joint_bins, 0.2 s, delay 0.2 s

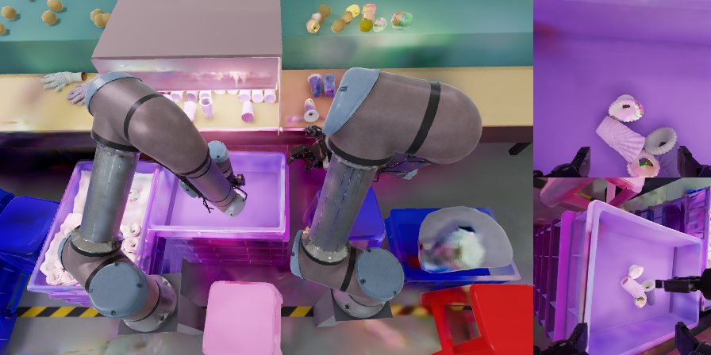R joints 67 -70 133 -140 -52 -25, 458 -174 1, 8 63 -77, 0 77 63, 87. L joints 49 -48 127 -174 -86 -39, 460 104 -149, 11 0 -99, 2 100 0, 86. Camera -150 -45 937, 51 -1 -86, -6 -100 -2

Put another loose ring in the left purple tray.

128 128 128 128 128 128 255 127 128 128 127 129 127 249
